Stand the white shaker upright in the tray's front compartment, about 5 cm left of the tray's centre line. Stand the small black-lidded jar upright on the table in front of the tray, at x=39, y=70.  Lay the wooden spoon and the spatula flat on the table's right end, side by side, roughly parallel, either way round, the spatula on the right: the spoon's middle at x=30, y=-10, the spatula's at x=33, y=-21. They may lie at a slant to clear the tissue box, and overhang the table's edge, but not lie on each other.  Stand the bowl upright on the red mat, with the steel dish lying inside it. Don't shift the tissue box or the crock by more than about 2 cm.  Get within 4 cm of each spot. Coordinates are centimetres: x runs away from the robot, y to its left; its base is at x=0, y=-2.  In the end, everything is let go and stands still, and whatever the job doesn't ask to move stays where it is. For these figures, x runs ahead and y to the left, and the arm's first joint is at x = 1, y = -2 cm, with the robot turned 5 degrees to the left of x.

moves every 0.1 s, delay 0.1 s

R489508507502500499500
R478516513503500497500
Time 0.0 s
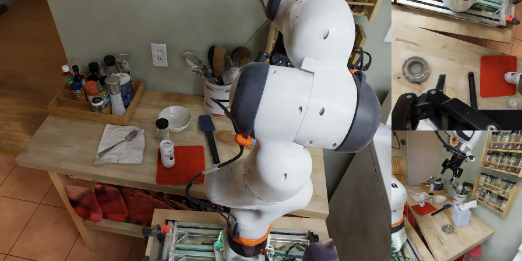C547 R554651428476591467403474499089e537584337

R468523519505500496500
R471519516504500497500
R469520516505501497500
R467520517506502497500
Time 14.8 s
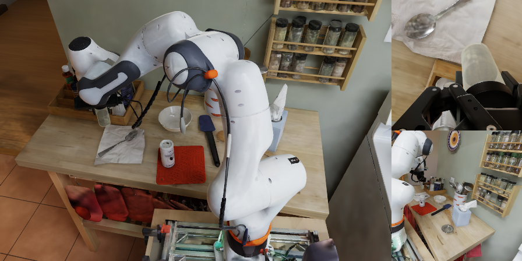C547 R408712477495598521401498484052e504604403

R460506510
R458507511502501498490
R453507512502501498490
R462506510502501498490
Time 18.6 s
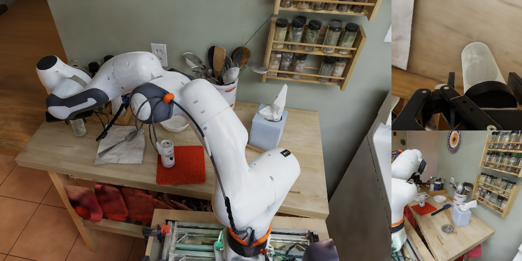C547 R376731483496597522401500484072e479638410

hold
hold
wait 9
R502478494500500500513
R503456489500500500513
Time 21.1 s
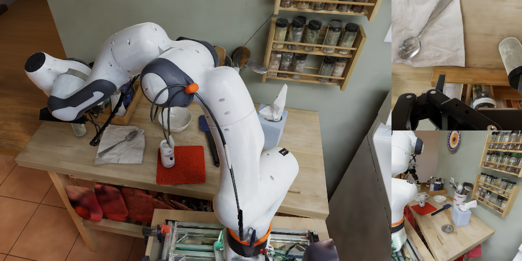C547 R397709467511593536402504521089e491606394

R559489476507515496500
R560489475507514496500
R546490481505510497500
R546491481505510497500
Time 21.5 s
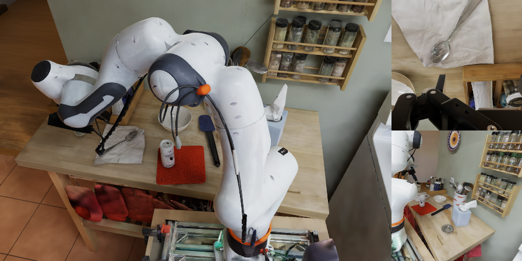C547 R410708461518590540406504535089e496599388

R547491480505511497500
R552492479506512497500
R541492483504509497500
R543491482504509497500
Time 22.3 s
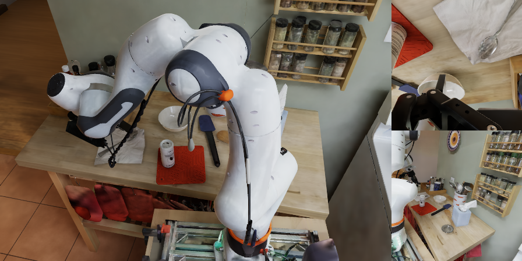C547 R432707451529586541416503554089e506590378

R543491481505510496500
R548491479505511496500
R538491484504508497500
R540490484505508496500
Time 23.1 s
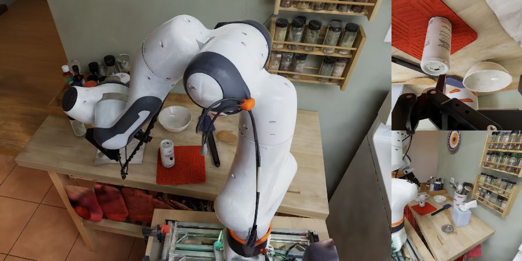C547 R452707443542581541428502569089e514586371

R529490488504505496500
R527490489504505496500
R524490490504504496500
R520490492503503496500
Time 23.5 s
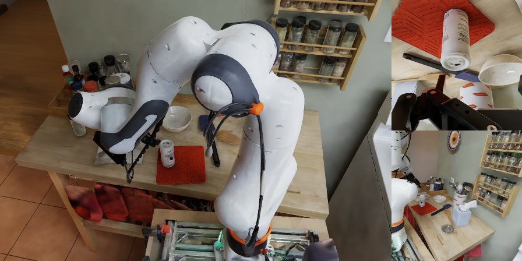C547 R461707439547578542433501574089e517584367

R517490493503503497500
R514491494502502497500
R513491494502502497500
R513491494502502497500
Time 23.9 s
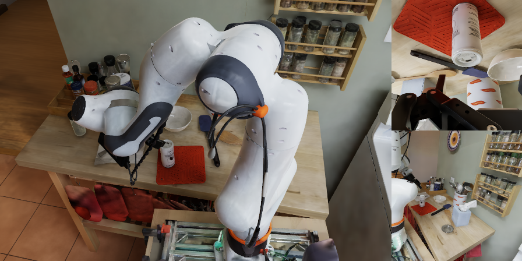C547 R466706437549576542435500576089e519584366

R513491494502502497500
R510491495502501497500
R507491496
R504491497
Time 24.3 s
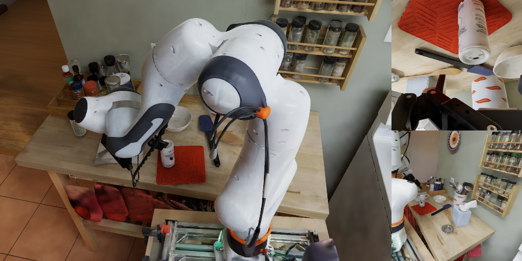C547 R468706436551575542437500578089e519583365

R503491498
R503491498
R502492498
R500494499
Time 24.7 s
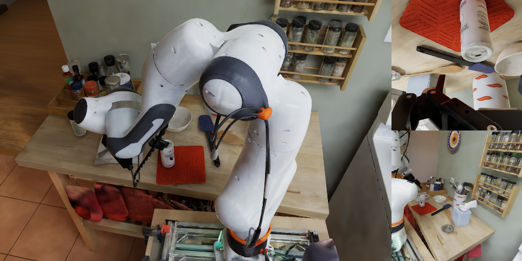C547 R469705436552574542437500578089e520583364

R500497499
hold
hold
hold
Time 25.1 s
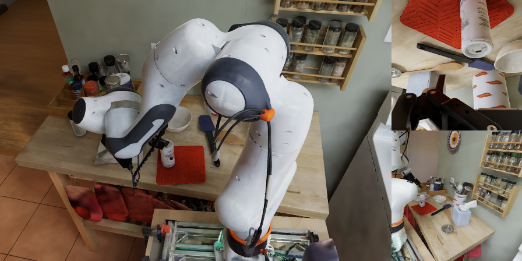C547 R469704436552574543437499578089e520583364

hold
R503516504
R505530507
R507541510
R504542511
R503542512499501503500
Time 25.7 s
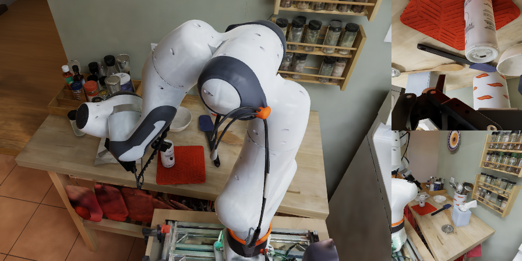C547 R471709436553573543436502577089e519584365

R501538511500502503500
R500534510500502504500
R500530508500502504500
R499526507500502504500
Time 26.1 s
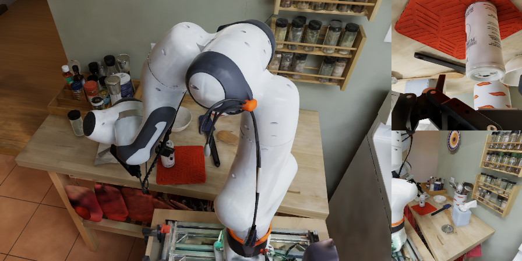C547 R473717438554573543436502577089e515585370

R499523507500501503500
R499521507500501503500
R498520506500501504500
R498520506500502504500
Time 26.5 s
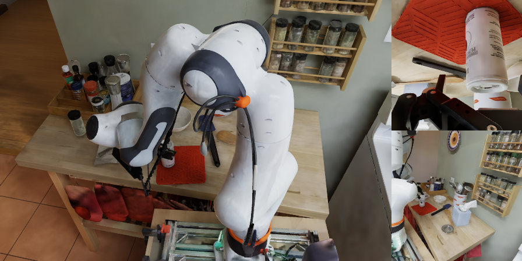C547 R474721439554573543436503576089e512586373

R499520506501502504500
R498517506501502504500
R498515505500502504500
R497513504500502503500
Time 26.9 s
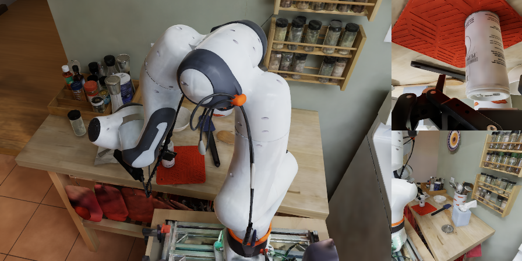C547 R475724439554573543436502577089e511587374

R497511504500501503500
R496510505500501504500
R496510505500501504500
R498509504500501503500
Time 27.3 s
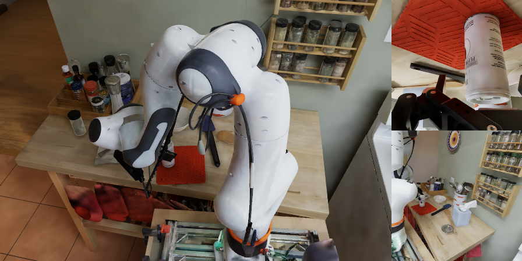C547 R474725440553573543436502577089e511587375

R499506503
R499503501
R498501500
R498499500
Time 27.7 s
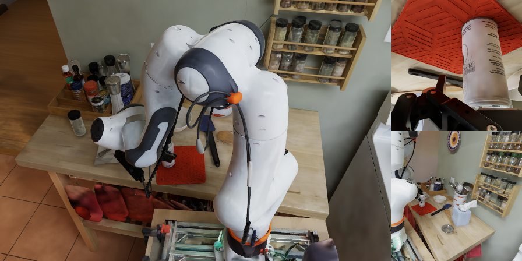C547 R474727440552574542437500577089e510588376

R498498501
R499498501
R499499500
hold
hold
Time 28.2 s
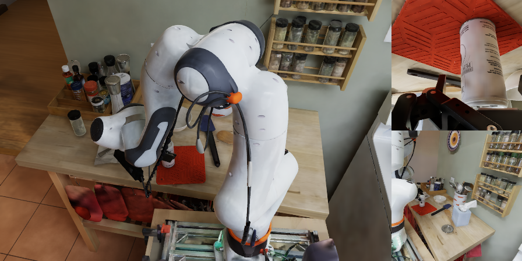C547 R474727441552574542437500577089e510588376

hold
R499499498500500499460
R498499497500500499460
R498499497500500499460
R499499497500500499460
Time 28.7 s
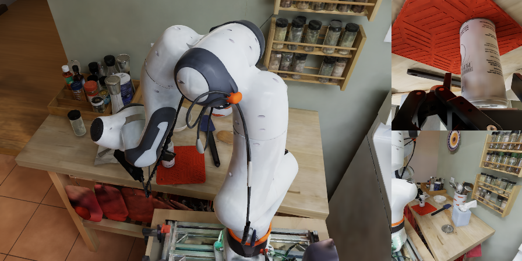C547 R474727441552574542437500577071e510588376

R499500496500500499460
R499500497500500499460
R499500497500500499460
R499500497500500499460
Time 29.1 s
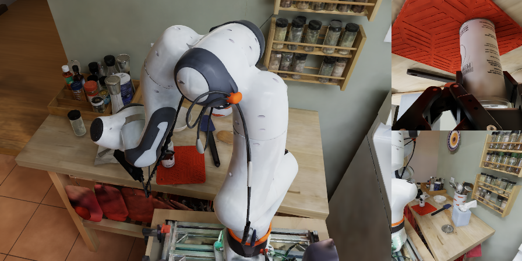C547 R474727441551574542436500577051e510588376

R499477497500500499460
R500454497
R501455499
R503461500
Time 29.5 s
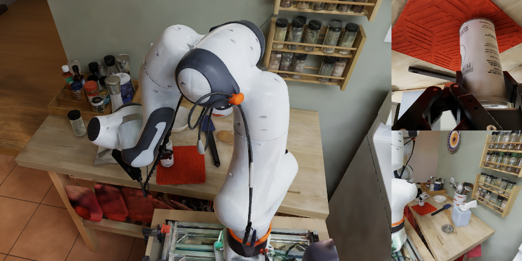C547 R472723440552574543437500577051e511587375

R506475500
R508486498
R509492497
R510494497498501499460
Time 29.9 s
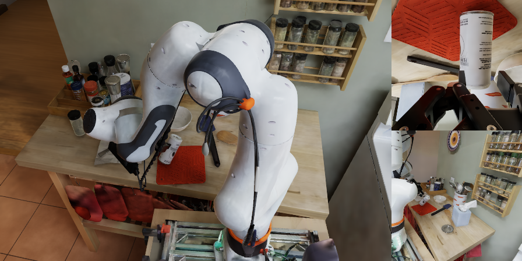C547 R471717441552574544436499577041e514585371

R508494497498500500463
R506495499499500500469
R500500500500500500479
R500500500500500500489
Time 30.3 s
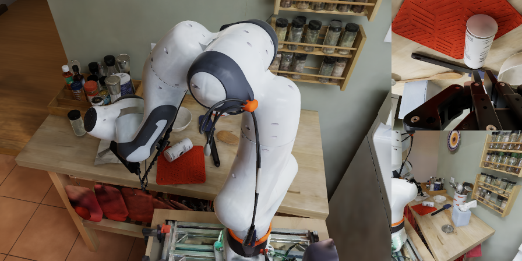C547 R473715440552574543436500577007e516585370

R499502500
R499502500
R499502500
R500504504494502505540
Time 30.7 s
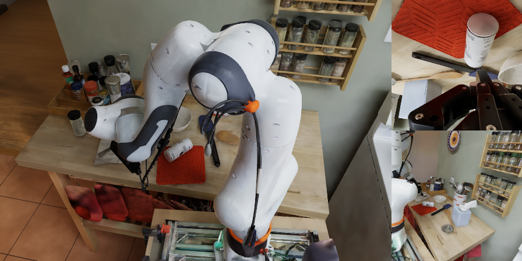C547 R473715439552574543436500577000e516585369

R502506507488503510540
R504507512484504516540
R505508517483504519540
R506508518483503521540
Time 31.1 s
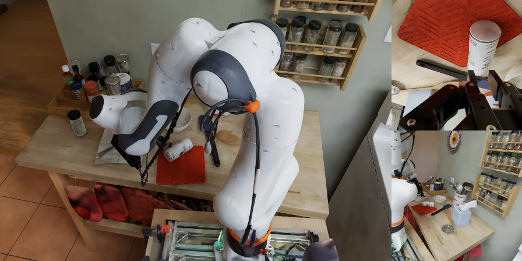C547 R474717440547582531439505579027e519584369

R506509516484502522533
R505510515485500523524
R505510515486499524514
R506510515488499524505
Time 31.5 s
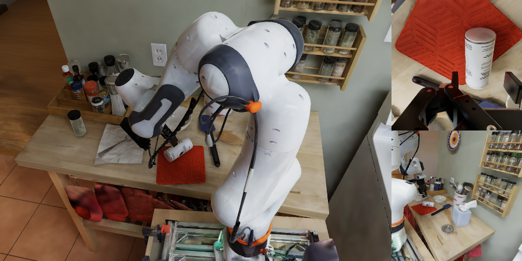C547 R476719444529595514440507580063e524583369

R507509515489499524500
R509508514490499524500
R510507513491498524500
R512506513492498523500
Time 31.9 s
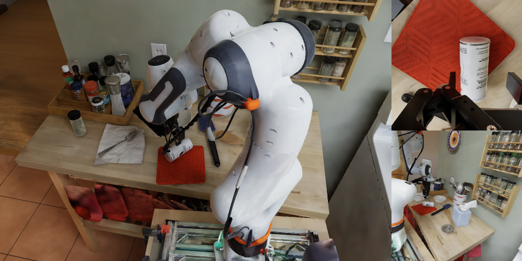C547 R477721447507600501439503579066e527583370

R514505512492498523500
R515504511493498523500
R517504510493498523500
R518505507492498523500
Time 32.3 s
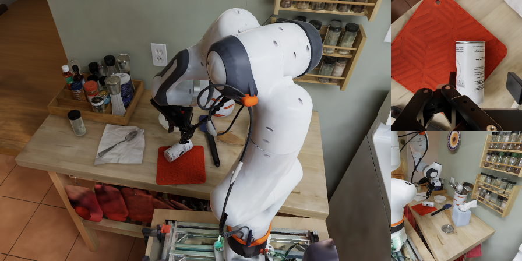C547 R481721450477597491437492577066e529583371

R518506506492497522500
R513507507494498515500
R512507509495497514500
R509507509496497513500
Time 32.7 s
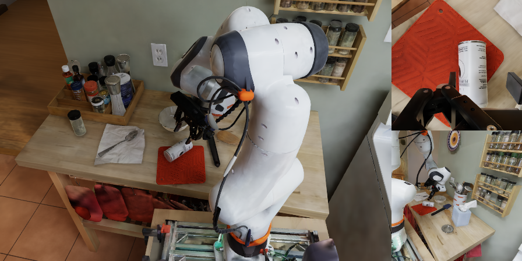C547 R485721449456588484438482576066e531583373

R510508508495497513500
R513509508496497513500
R515509508496496513500
R515510508496496513500
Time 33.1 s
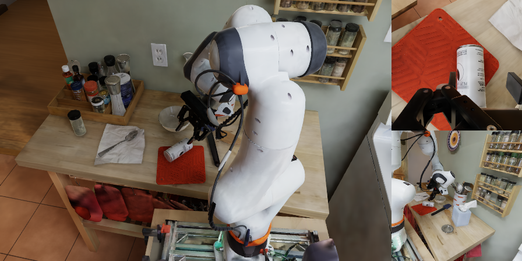C547 R486720449443580480438474574066e531584377

R513510508496497509500
R510510508497499505500
R507510507497500501500
R505509506497500499500
